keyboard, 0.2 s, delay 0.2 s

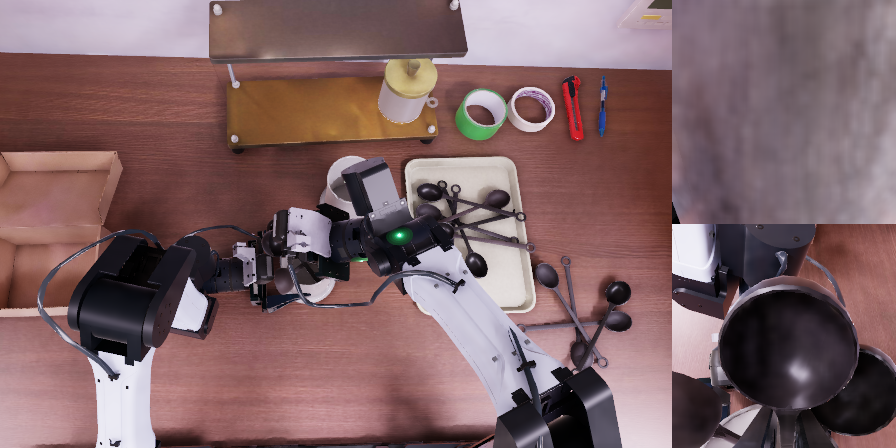R -33 703 172, -78 62 3, 1 -3 100, 12. L -15 813 163, 99 4 9, 9 0 -100, 84. Camera 864, 5 96 29, 100 -5 0

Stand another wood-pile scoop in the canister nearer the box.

R> x12 L> x14
